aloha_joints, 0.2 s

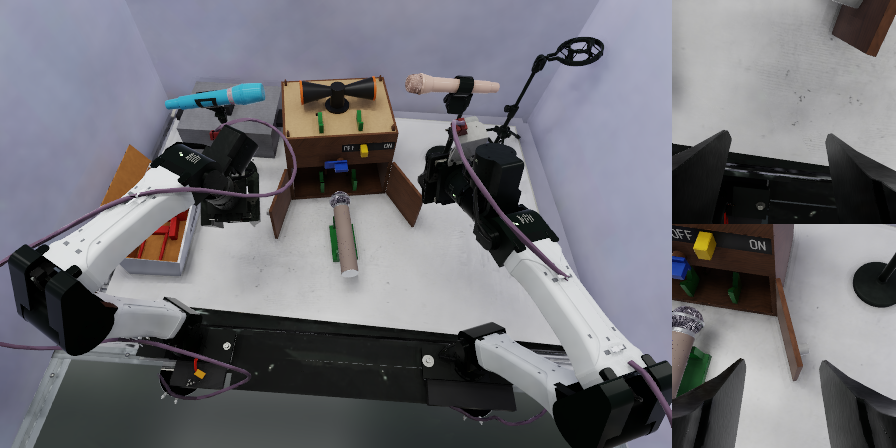R joints 20 55 51 -16 1 0, 314 -194 267, 88 31 -35, 33 -94 0, 50. L joints -26 71 66 -63 -14 -33, 230 215 175, 42 6 -90, 14 -99 1, 64. Camera -188 -13 849, 53 2 -85, 7 -100 2
[-0.462, 1.237, 1.156, -1.107, -0.239, -0.567, 0.74, 0.344, 0.960, 0.886, -0.287, 0.011, 0.006, 0.58]

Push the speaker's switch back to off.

[-0.462, 1.237, 1.156, -1.107, -0.239, -0.567, 0.74, 0.343, 0.968, 0.913, -0.312, -0.018, -0.017, 0.58]
